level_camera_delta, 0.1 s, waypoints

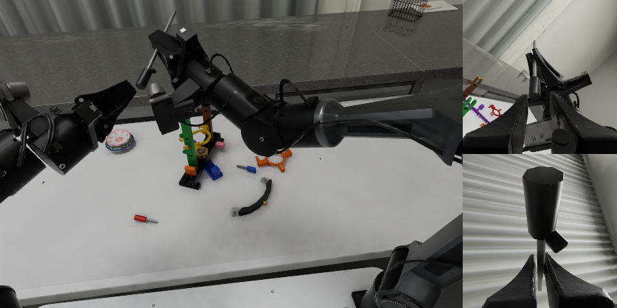R -119 207 466, -69 -34 64, 8 -92 -39, 5. L -160 234 361, 55 -12 82, 54 -70 -47, 24. Camera 582, -3 70 72, 100 4 0

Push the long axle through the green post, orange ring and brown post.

R500497498502499500495 L500500500500499500501
